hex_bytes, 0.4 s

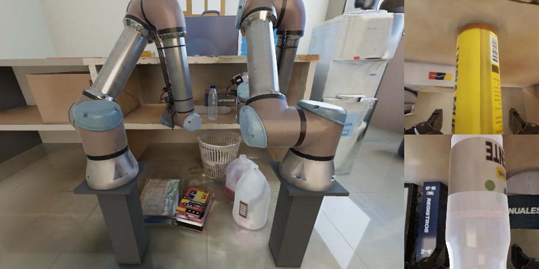R 249 171 1056, 19 19 96, -98 -1 20, 87. L -151 218 1063, -14 31 94, -99 0 -15, 87. Camera 333, 0 38 92, 100 1 0

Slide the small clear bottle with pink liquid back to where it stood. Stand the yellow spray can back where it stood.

8278086D38008008000158538036DA800800800000
